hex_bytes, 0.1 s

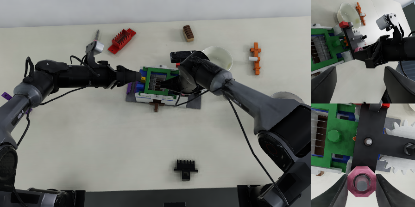R 79 704 353, -1 98 22, 100 0 3, 34. L -84 597 344, 84 48 25, 54 -74 -41, 60. Camera 830, -2 92 40, 100 2 0

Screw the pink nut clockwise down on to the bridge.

8007FF8007BD8088FAB5F80080080080080080066E
